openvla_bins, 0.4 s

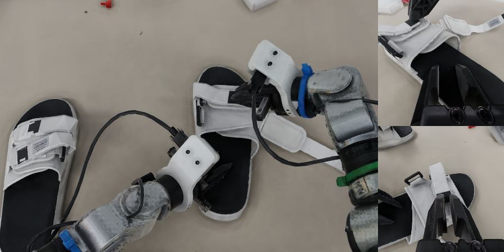R 81 -47 686, -71 -4 70, 44 -80 41, 8. L 50 54 676, 69 -33 64, 65 68 -34, 23. Camera 661, 0 -45 -89

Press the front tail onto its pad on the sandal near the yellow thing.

127 126 133 128 128 128 24 128 128 128 129 127 127 72
